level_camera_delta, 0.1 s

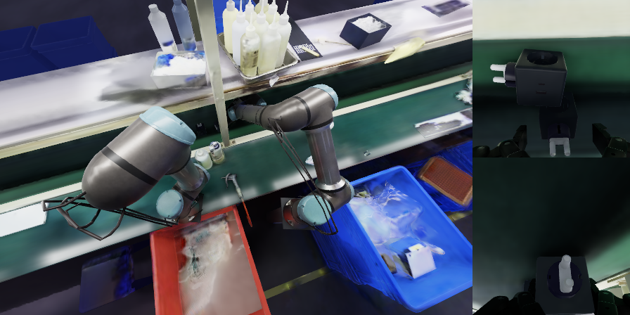R -126 836 621, -68 58 -46, 56 0 -83, 58. L -487 785 475, -16 84 52, -95 0 -30, 80. Camera 873, -2 91 41, 100 2 0

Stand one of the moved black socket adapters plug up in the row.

R500480500500501500460 L500500500500500500501
